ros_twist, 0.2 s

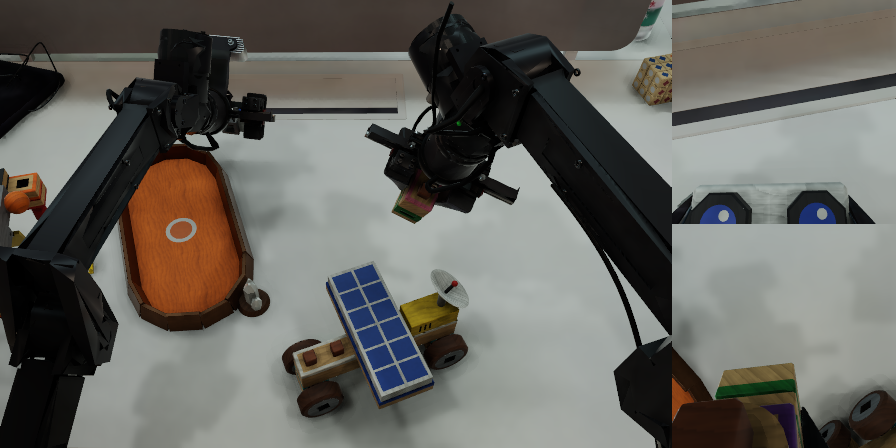R 457 -84 164, 30 21 -93, -33 -89 -31, 31. L 676 165 89, 73 -15 -67, -20 -98 1, 70. Camera -1 3 698, 61 1 -79, 0 -100 -2

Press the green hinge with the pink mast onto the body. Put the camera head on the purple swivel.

right_twist: {linear: {x: -0.110, y: 0.180, z: 0.014}, angular: {x: 0.45, y: 0.39, z: -0.81}}
right_gripper: {position: 0.018}
left_twist: {linear: {x: 0.000, y: 0.000, z: 0.001}, angular: {x: 0.00, y: 0.01, z: 0.00}}
left_gripper: {position: 0.057}
